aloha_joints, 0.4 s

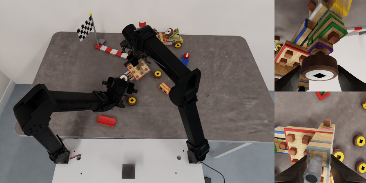R joints 36 128 133 -75 15 -4, 439 -51 189, 40 -2 -92, 55 -79 25, 32. L joints -51 97 48 18 -36 169, 357 31 133, 88 -16 -44, 24 96 13, 51. Camera -142 -32 836, 52 -1 -86, 0 -100 1
[-0.895, 1.690, 0.836, 0.312, -0.629, 2.946, 0.58, 0.625, 2.233, 2.325, -1.318, 0.261, -0.075, 0.36]

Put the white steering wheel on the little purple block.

[-0.890, 1.696, 0.822, 0.332, -0.626, 2.948, 0.11, 0.625, 2.233, 2.325, -1.318, 0.261, -0.075, 0.00]
